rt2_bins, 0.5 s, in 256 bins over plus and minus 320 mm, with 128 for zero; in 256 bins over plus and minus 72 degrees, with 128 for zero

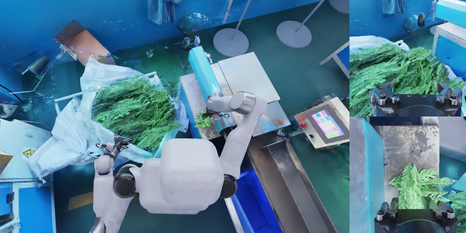R 448 -242 644, -1 0 -100, -33 94 0, 47. L 295 328 766, 78 -21 -60, -26 -96 -1, 88. Camera 26 12 1898, 33 0 -95, 2 -100 1

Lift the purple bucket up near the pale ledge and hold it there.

0 128 128 128 128 128 128 119 118 122 119 139 132 116 109
